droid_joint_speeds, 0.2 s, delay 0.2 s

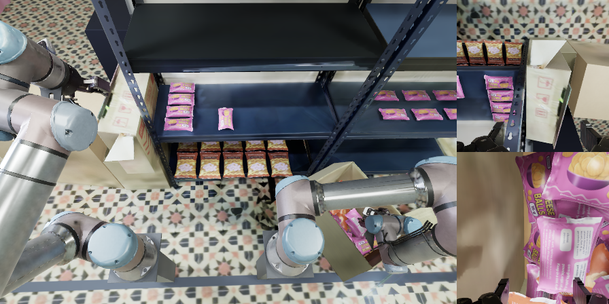R joints -3 -21 107 -172 -65 -123, 225 -789 256, 44 4 -90, -46 87 -19, 75. L joints 72 -127 112 -103 -81 -16, 374 336 993, 50 1 -87, -3 100 -1, 88. Camera -147 -35 1507, 53 -3 -85, -3 -100 2

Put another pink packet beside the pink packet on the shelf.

[0.00, 0.00, -0.02, 0.04, -0.01, -0.01, 0.13, 0.00, 0.00, 0.00, 0.00, 0.00, 0.00, 0.00]
